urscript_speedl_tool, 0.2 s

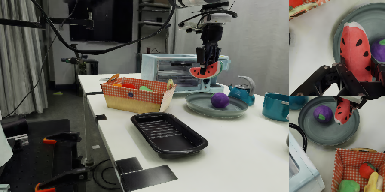R 242 104 724, -1 100 2, 74 0 67, 42. Camera 271, 1 28 96, 100 -4 0

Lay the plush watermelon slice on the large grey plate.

speedl(in_tool([-0.012, 0.014, 0.040, 0.00, 0.00, 0.00]), a=5)
rq_move(248)
